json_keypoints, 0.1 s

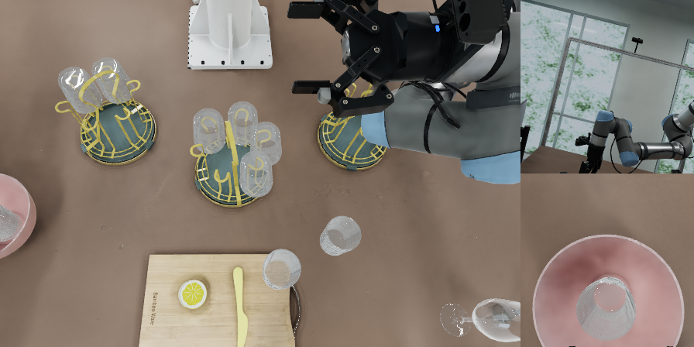R 569 -556 175, 3 6 -100, -50 -87 -6, 79. L 565 53 542, -1 -100 0, -97 1 25, 88. Camera 834 -16 815, -40 9 -91, 7 100 7
{"right": {"points": [565.3, -562.8, 295.1, 593.4, -513.4, 178.5, 544.5, -598.9, 172.2]}, "left": {"points": [566.2, 172.9, 542.6, 512.7, 53.4, 555.5, 617.0, 52.3, 528.8]}}

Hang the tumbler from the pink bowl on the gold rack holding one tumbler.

{"right": {"points": [564.4, -568.0, 293.1, 592.9, -518.8, 176.5, 542.7, -603.6, 170.3]}, "left": {"points": [566.4, 172.8, 542.8, 512.6, 53.5, 555.7, 616.9, 52.2, 529.0]}}
